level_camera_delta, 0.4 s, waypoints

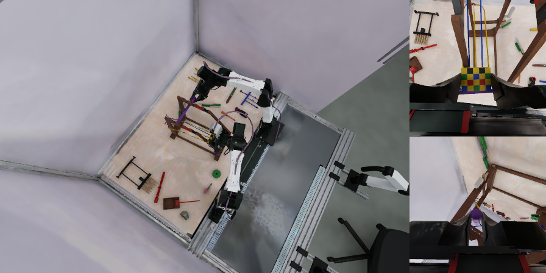R -62 1053 543, -60 79 -8, 73 51 -46, 24. L 51 1058 293, -74 56 37, 47 4 88, 72. Camera 1298, 1 96 28, 100 -1 0

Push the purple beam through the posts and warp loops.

R500500500500500500476 L495487503505501499459
